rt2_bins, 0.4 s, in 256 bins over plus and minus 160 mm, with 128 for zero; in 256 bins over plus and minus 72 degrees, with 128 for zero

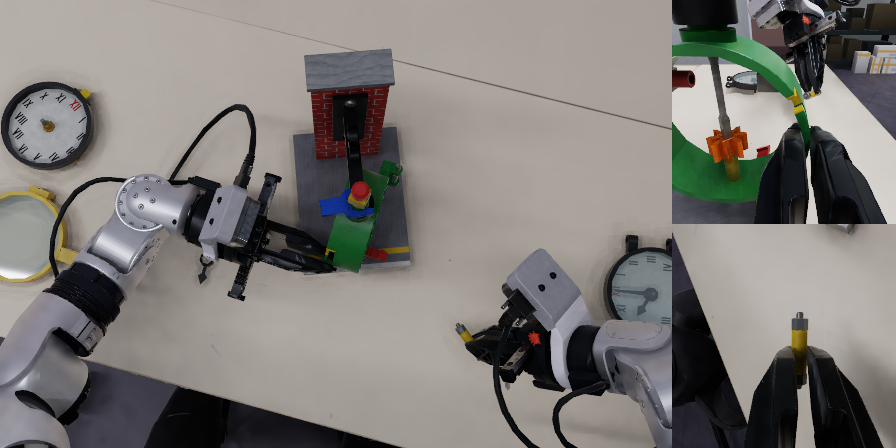R 213 -156 64, 1 70 -72, 70 -52 -50, 8. L 260 1 97, -14 -99 1, -99 14 0, 5. Camera 142 -30 848, 20 4 -98, 18 -98 0

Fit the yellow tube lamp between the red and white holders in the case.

0 153 152 145 172 162 116 255 128 128 128 128 128 128 255
